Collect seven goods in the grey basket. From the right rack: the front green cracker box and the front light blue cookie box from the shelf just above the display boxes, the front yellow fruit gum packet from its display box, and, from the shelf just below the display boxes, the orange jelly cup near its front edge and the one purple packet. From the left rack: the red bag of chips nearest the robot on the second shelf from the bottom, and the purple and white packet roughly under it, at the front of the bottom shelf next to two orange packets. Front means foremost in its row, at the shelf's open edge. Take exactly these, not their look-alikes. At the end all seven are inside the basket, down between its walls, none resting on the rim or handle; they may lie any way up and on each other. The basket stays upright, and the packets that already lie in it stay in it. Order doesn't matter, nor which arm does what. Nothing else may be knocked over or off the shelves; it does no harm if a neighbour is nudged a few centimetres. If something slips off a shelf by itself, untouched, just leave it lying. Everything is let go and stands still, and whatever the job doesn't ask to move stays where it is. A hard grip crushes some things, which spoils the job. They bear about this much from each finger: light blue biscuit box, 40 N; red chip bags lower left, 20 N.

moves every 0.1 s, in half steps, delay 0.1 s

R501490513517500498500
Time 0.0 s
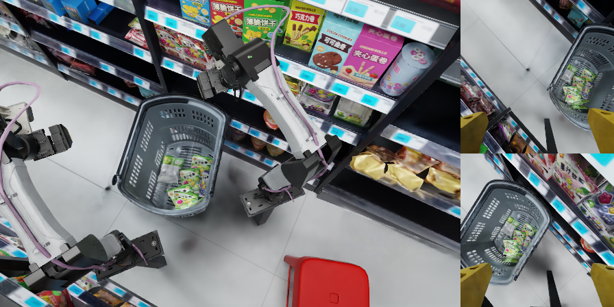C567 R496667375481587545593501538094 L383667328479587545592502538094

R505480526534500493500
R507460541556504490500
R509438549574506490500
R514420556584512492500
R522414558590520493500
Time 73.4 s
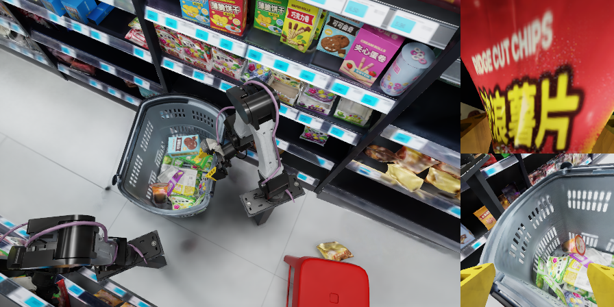C567 R477753345414538464471521593089 L360733229459543419426536557078

R616478569534562514500 L515512499501498494495
R611492574527562500500 L516506502502496492495
R614502575521564488500 L518500500502494492495
R623514575513564480500 L514490501501496496508
R631520574508564475500 L505480503498498500500
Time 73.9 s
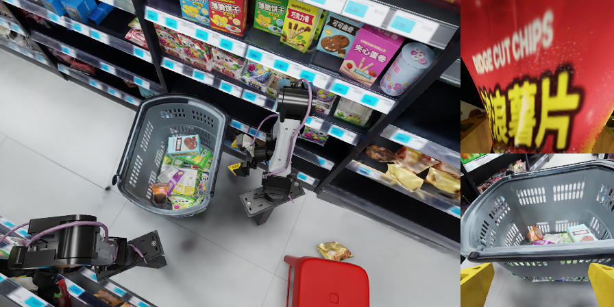C567 R502753356408538511517514598090 L361733229460543419426536556075

R643522575506566475500 L500480502
R656522574504568474500 L496482501
R670520565510570474500 L496486499
R678516556514570472500 L496486499
R676512537525564462500 L494484499
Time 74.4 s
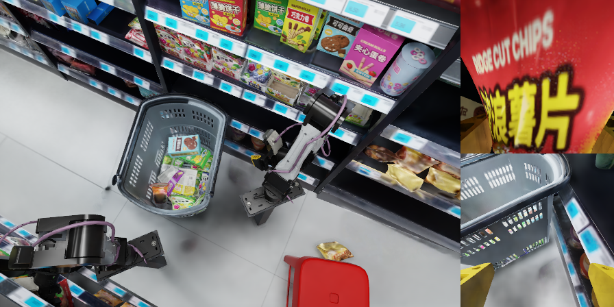C567 R530758366430550551563510577090 L362732229461544419426537556075

R673508522531558454500 L494484499
R659500511538548439500 L494484499
R649492503540538429500 L494486499
R637482502541526417500 L496490499
R633472503539518408500 L498494500
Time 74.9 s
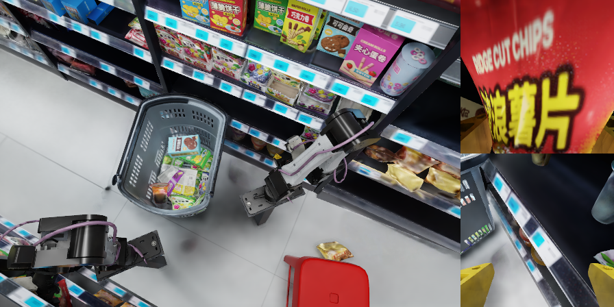C567 R557761366468553578587483547090 L362731229461543419425537556075

R628462504535512399500
R622454505531508396500
R614446505528502394500
R609440506524500391500
R603436505519500389500
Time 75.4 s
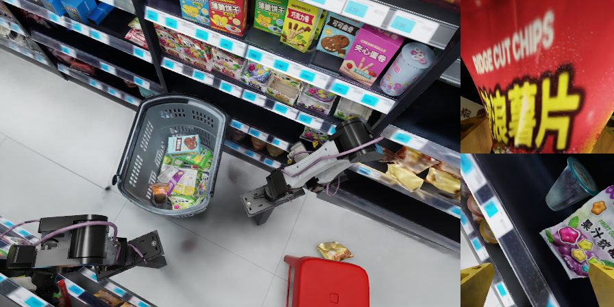C567 R572758364499549587571439535090 L362730229461542418425537555075

R596432503514500390500
R585434503511500406500
R579436503508502418500
R565448504508502438500
R549460503506502456500
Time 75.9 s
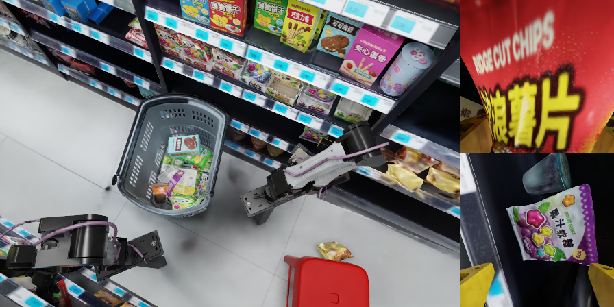C567 R581752364518541590537413532090 L362730229461542418425537555075

R539466500507502469500
R534468502506502475500
R533470501505502477500
R530472503505502479500
R528474502506502481500
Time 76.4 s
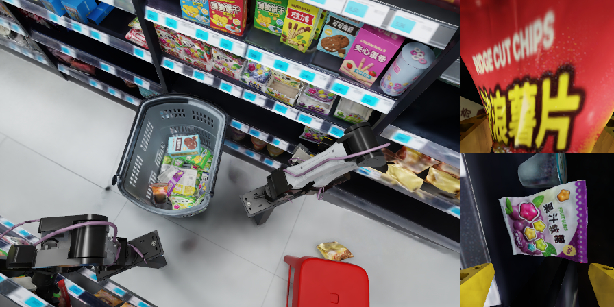C567 R583751364521538590529410532090 L362730229461542418425537555075

R524478501505502485500
R518484502505500489500
R508490502
R502494502
R498498502
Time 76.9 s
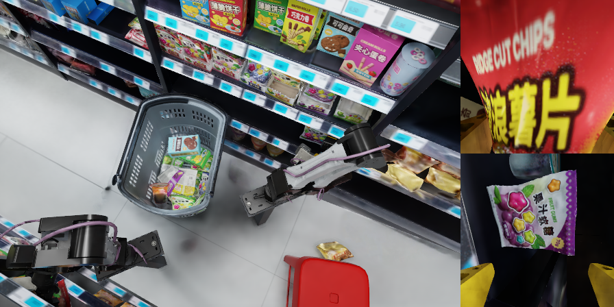C567 R586748364525535590522407530090 L362730229461542418425537555075

R496500501
hold
hold
hold
hold
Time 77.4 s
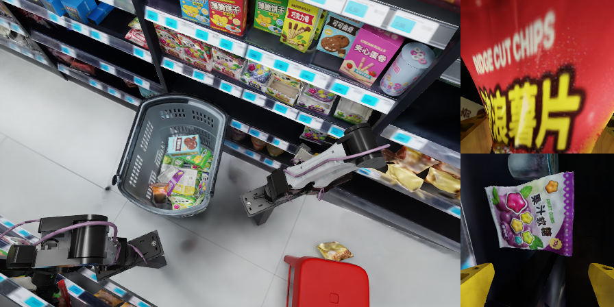C567 R586747364524534591522407529090 L362730229461542418425537555075

R507514514493504515500 L498500520500506500500
R516526528488506526500 L498500538500512498500
R517518543492502519500 L498502557500516498500
R508514549494496509500 L504504562498516498500
R498518536496498507500 L509510570499518496500
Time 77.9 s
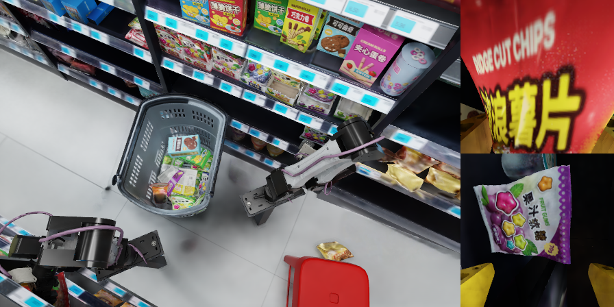C567 R589747369521536591523408531090 L359729236452542423430535562075

R498518528497500505500 L510510574497522495500
R503522521497504505500 L511514587497528495500
R508520520495506503500 L510516594497534497500
R510518521496506501500 L513524605496544489500
R509518523496506501500 L514528610496550481500
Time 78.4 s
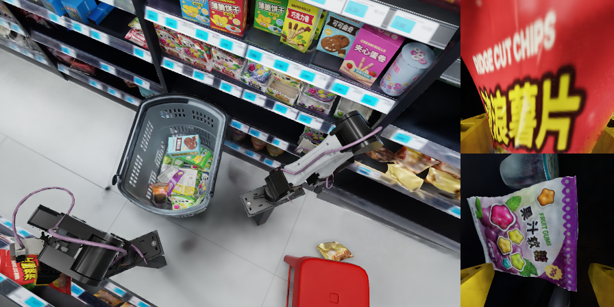C567 R588749375517537591524408532090 L357731258434543439450535579075

R507520522497506503500 L522534613492554470500
R505520522497504503500 L525536616492556463500
R505516513496502499500 L537538619491558457500
R503512507497502495500 L550542618490560453500
R502512502 L564542617489562448500
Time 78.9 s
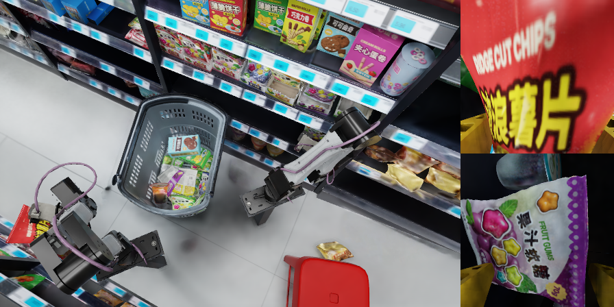C567 R589751379517537591524409532090 L360734285421553469491540591075

R500512502 L573542615487562448500
R500512502 L587538614486562446500
R500510500 L599534614486562446500
R500510500 L612530613485562447500
R500508500 L621526609485562447500
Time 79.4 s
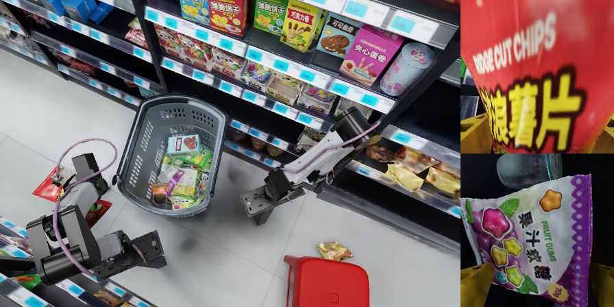C567 R589752379517537591523408533090 L373736314431573502540536584075

R500504500 L629524601483560449500
L632520597482558451500
L637522592484556453500
L640522587483554455500
L642536579483554457500
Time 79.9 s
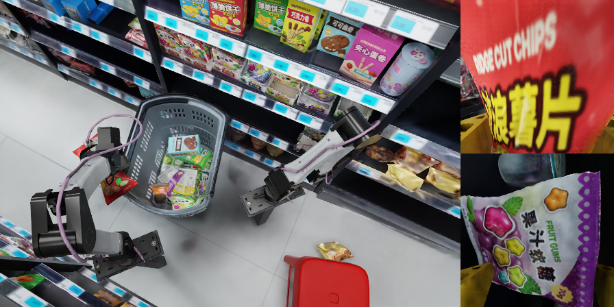C567 R589752379519538591523409533090 L397736340458587524577522559075

L645546577484552460500
L638580562479554467500
L630606550476558472500
L615636534474554480500
L601650525475550482500
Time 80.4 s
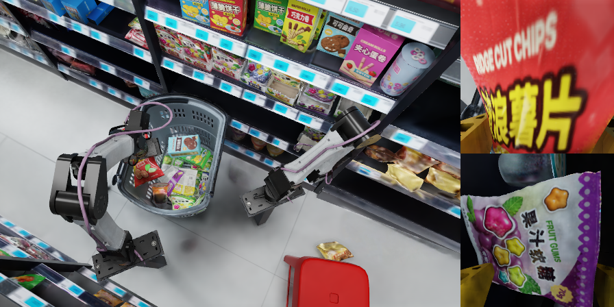C567 R589752379519538591523409533090 L424747357484596525596509528075

L581658522479534485500
L567662523485520486500
L552666526490502488500
L544668522495490487500
L536672520499478487500
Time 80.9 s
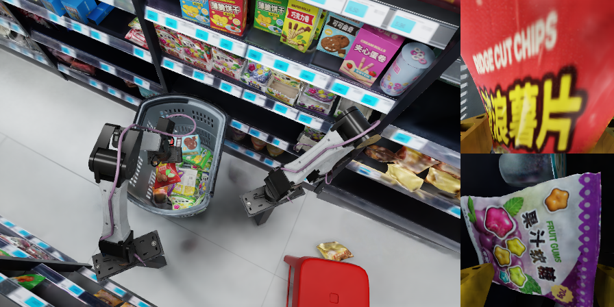C567 R589752379519538591523409533090 L438778362493599515599505511075

L531674517501470486500
L523666509501468486500
L516656502501470488500
L508628492498480489500
L505606485497488493500
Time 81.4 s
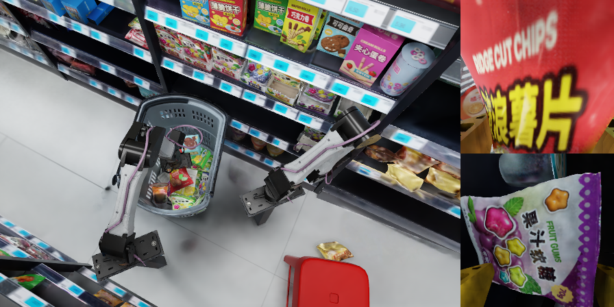C567 R589752379519538591523409534090 L442810368496598517597500525075

L503582478495494495500
L504568474495496495500
L500550471493498496500
L499538467490500498500
L498530465488500497519
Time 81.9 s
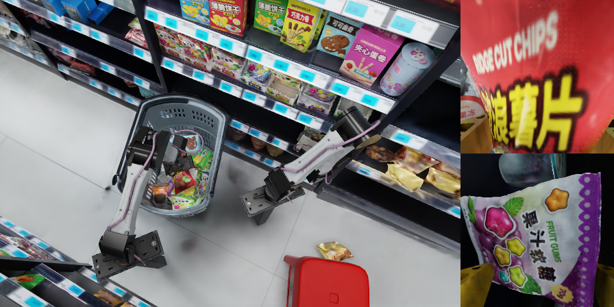C567 R589752379519538591523409534090 L443821370497598520596497529075

L498528465488500497519
L497530458488500497511
L495530456486500497500
L496532454486500499500
L494528456486500499500
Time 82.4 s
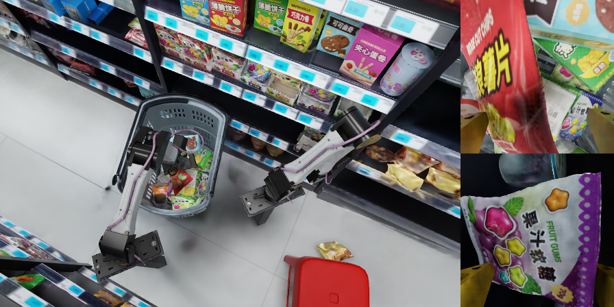C567 R589752379519538591523409534090 L443821370498598520596496529093

L495520466490500500500
L497510479494500499500
L497504485
L498502491
hold
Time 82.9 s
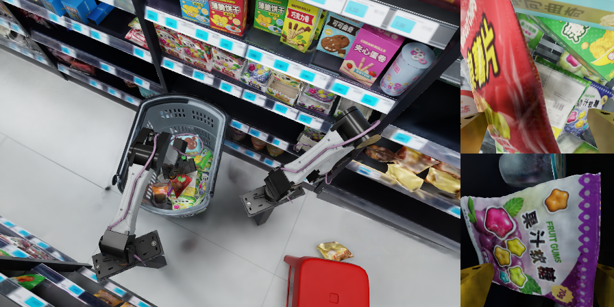C567 R589752379519538591523409533090 L443824366498599516596497529093

hold
hold
R498506498497500503491 L498470500
R497512497494500507491 L499440496
R497514495492502508482 L500388500500502500500
R499510496492502506482 L506336528505504497500
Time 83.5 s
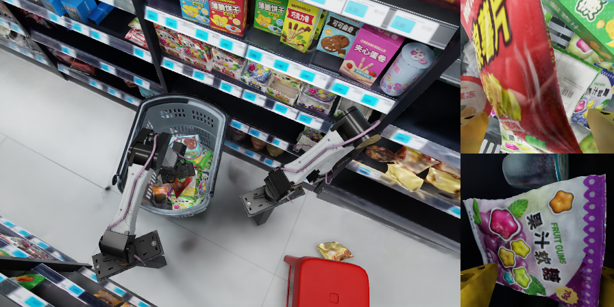C567 R588753379518539590524409534080 L441823359497599510596500529093

R499508494486504507482 L504304562508514490500
R498510491481508510482 L499298569504524482500
R497510487477508509482 L486310554499532479500
R495512485477508509482 L473322531493536478500
R492518480475510509482 L472326524497538477500
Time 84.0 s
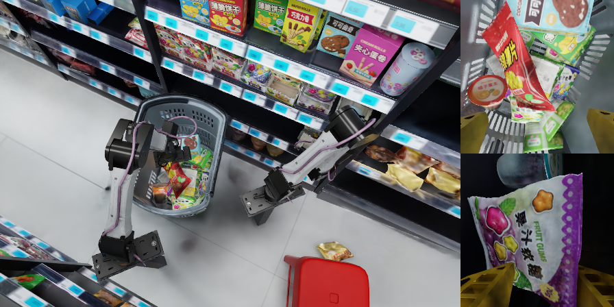C567 R589750379518541589523410537047 L441790368506599513597492521093

R491522475475510509485 L479320530503540476500
R486524462467512509482 L467318538513536480500
R484520451464512504484 L450320542518530484500
R489510446464512498484 L411346540517512496500
R492512445464514496491 L381370537513496505500
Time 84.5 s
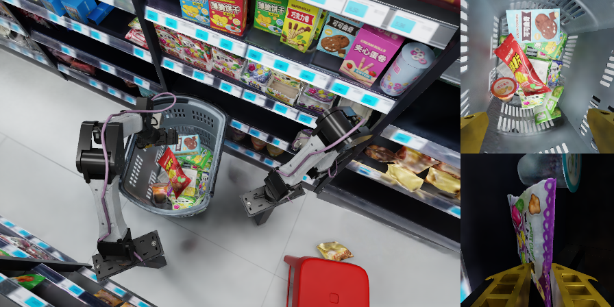C567 R586751374520554582529417548015 L432761374519597514598481504093

R492518445464514498490 L360396532511484515500
R493518447466514496493 L348406530512476519500
R497514456471514493500 L340408528515474524500
R499514461473512494500 L335402531516472528500
R498514471480510498500 L343400533520472529500
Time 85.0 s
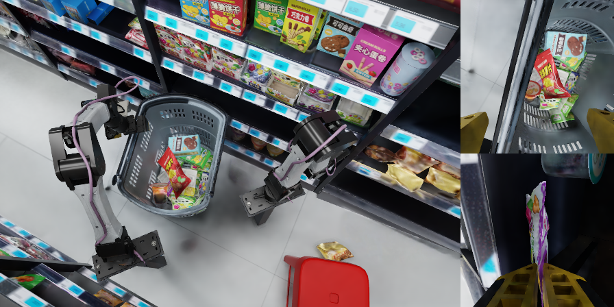C567 R583752367526566571530425559003 L405748379510598519597487519093

R501512478486508499500 L354400531520474529500
R498512481487506501498 L385414521519480525500
R496510481487504501498 L406422518516486522500
R502500484490504498498 L441436516513492517500
R505490485493504494498 L464440516513498513500
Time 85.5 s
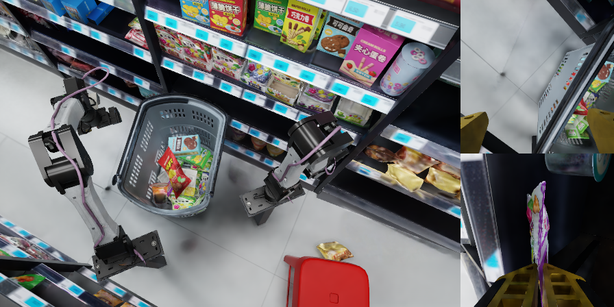C567 R583751366527567569530426561003 L382740382495597524594497534093

R507492487495504495498 L478450516512500511500
R508492490495504495499 L482452515510500508500
R510494494497504495498 L482452515510500508500
R512494494497504493498 L484452515513502507500
R512494494497504493499 L484454515513502507500
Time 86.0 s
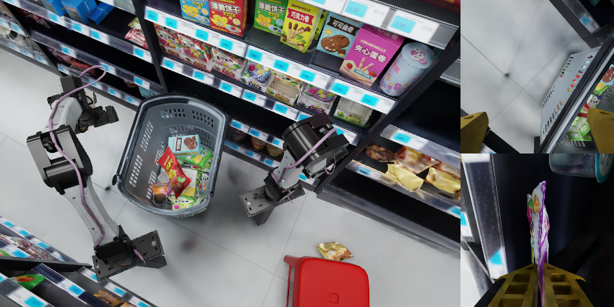C567 R582751365527569568529427562003 L380738382492597524594499535093

R513492495497504493498 L487462511511500507500
R511494496499504494498 L490476510507500504500
R509494498 L494492507
R506496499 L499504504
R506496501 L500506502
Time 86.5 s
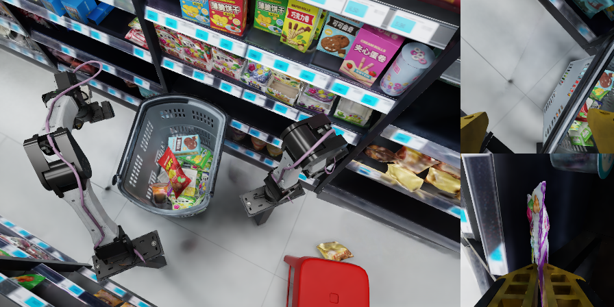C567 R583751365529569566529428563003 L379732384489595529594500534093

R504496501 L502506500
R504496501 L502506500
R503496503 L502506500
R503496503 L502506500
R503496505 L502506500
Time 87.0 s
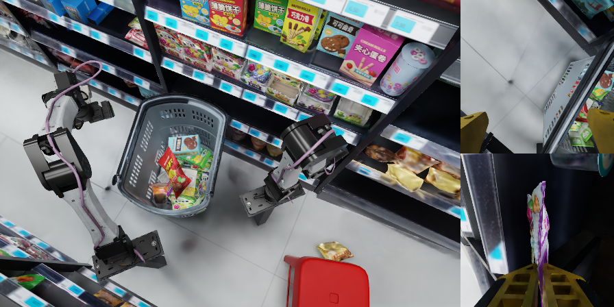C567 R584751364530569566529427562003 L378732384489595529594500534093

R502498502 L502506500
L502506500
L502506500
L502506500
L500506500
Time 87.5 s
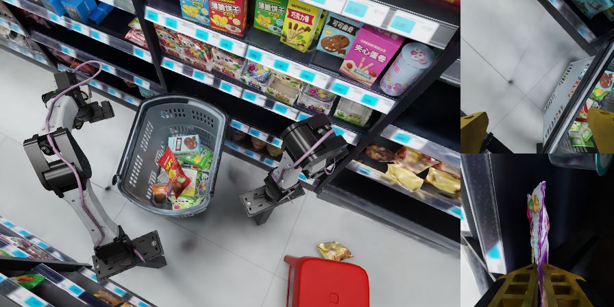C567 R584750365530568567528427562003 L378732384489595530594500534093

L500506500
R483486492 L500506498
R469472485 L500506498
R456462476 L500508498
R447468470496500507499 L500508498
R418486490498492528499 L500506498
R391500511504484546498
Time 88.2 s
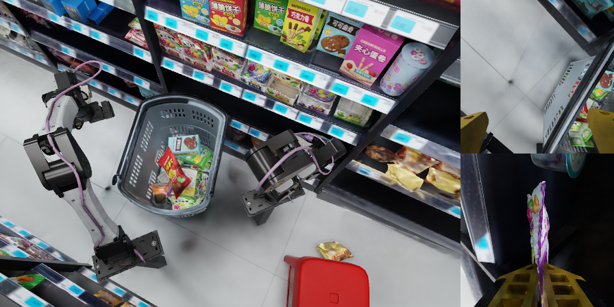C567 R582740363536562570522422558003 L378733384489595529594500534093

R355516533504468564498
R332520546506456575499
R322514546503448577499
R325500541502446572499
R331486532499444567499
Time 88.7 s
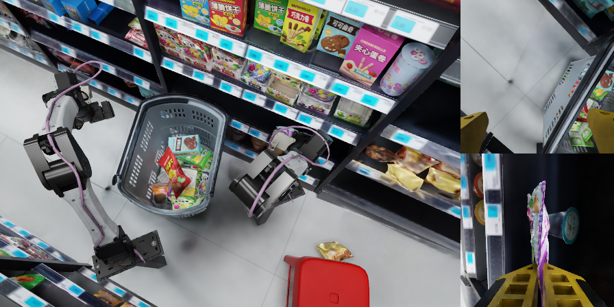C567 R556740371497564577529427562003 L378733384489595529594500534093

R334474526498442563498
R337462523495440558498
R338456519492440556498
R336452517489440551498
R335452514483438547498
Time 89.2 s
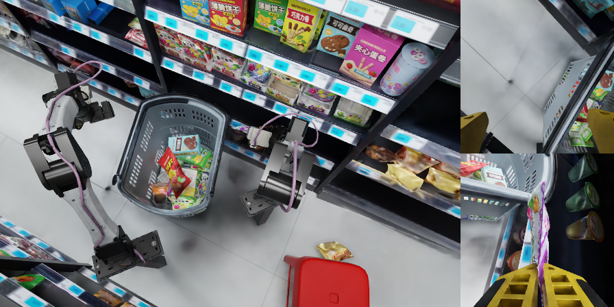C567 R523739374445559559522441578003 L378733384489595529594500534093

R331468513473444537498
R329482513463450527498
R332516518460468503498
R343544524458484485498
R363578535465508464498
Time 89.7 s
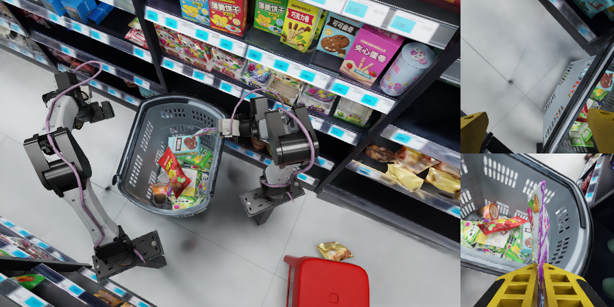C567 R488738375420557520494460592003 L378733384489595529594500534093

R381600547473526447498
R405612559489542438498
R422616565502550435498
R447618564519554435498
R463618564529556435498
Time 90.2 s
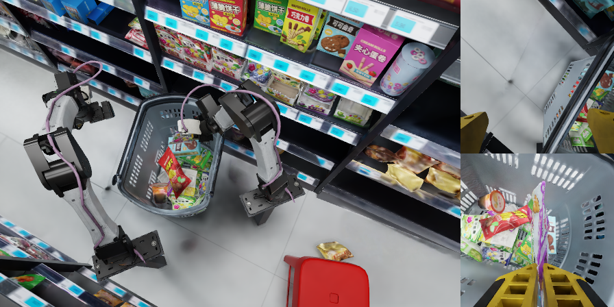C567 R462758381444581516490474596003 L378733384489595529594500534093

R481618559541550435498
R490618561551546436498
R504624554551538444498
R510628545549530454498
R519608535535522471498
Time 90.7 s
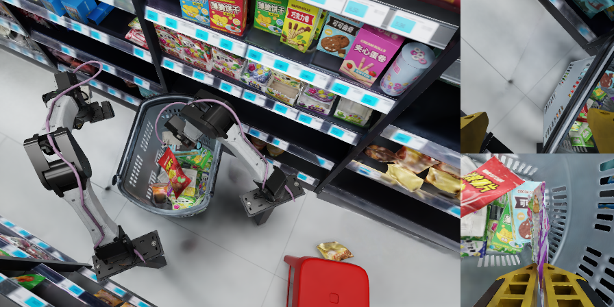C567 R453785388481588543496455589004 L378733384489595529594500534093

R516586528526516485498
R509552525517512496498
R497536524514510501498
R503532513509508498498
R510528502505506495498
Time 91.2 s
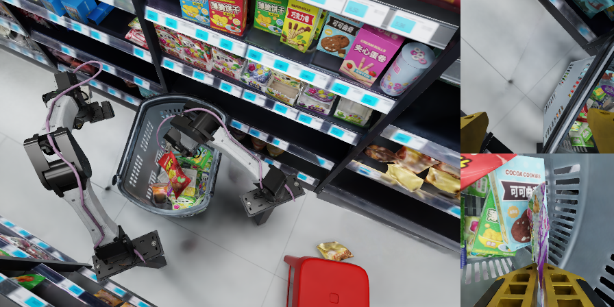C567 R454799392490583555498445584004 L378733384489595529594500534093

R515526495502504492534
R518524492500504492534
R516522491500504492523
R513516495500504492500
R511514496501504494500
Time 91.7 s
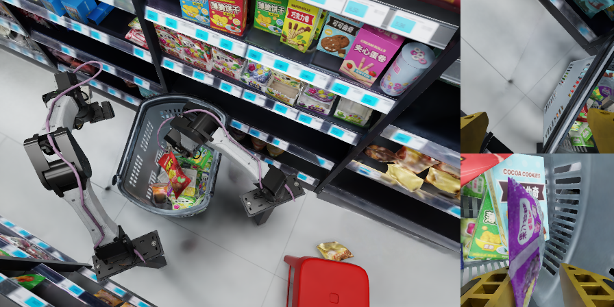C567 R454801393491583555498444583036 L378733384489595529594500534093

R512512494499502494500
R512510494499502494500
R507504495
R503502497
hold
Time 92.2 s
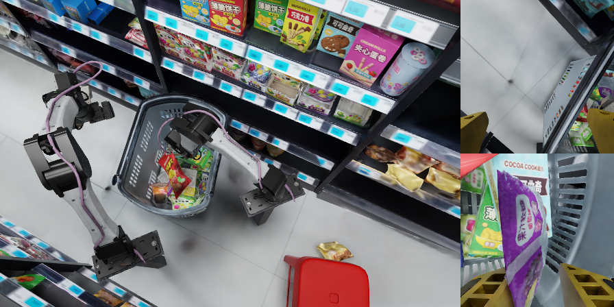C567 R456803392494583556498444583036 L378733384489595529594500534093

hold
hold
hold
R501470488
R503440478
R499386467498498498500
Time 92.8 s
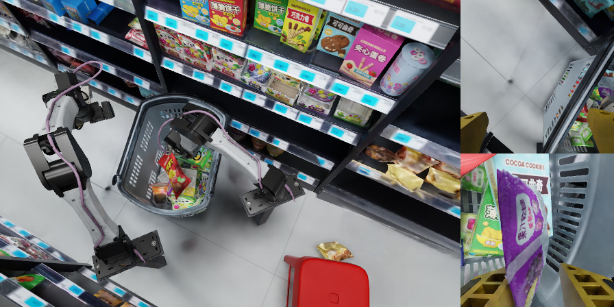C567 R457803391495583555498445583036 L378733384489595529594500534093

R484334472500500498500
R464296486504500501500
R463292490504502499500
R486308480499502494500
R506326473496504489500
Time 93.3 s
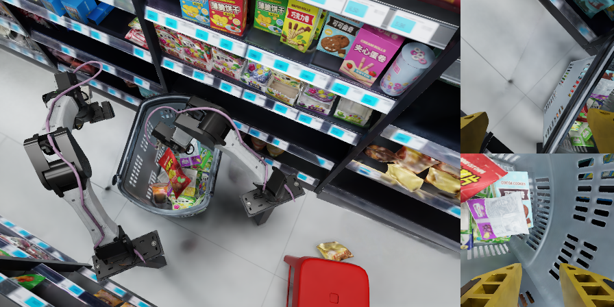C567 R451772386494582556496443582036 L378733384489595529594500534093

R508336471495502493500
R504336474498502500500
R503356478
R504378482501502504500
R507422487
